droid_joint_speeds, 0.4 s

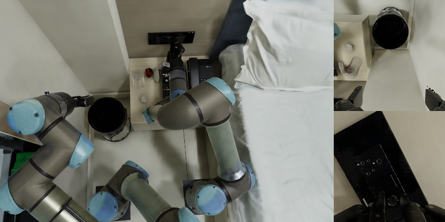R joints -63 -136 -113 66 63 120, 734 -120 189, 100 0 -3, 3 -47 88, 24. L joints -45 -54 -111 -87 69 43, 375 265 414, 46 -2 -89, 1 100 -2, 88. Camera 80 -6 1194, 29 -5 -96, -6 -100 4

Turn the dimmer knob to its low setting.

[-0.02, 0.02, -0.01, -0.03, 0.03, -0.30, 0.82, 0.00, 0.00, 0.00, 0.00, 0.00, 0.00, 0.00]
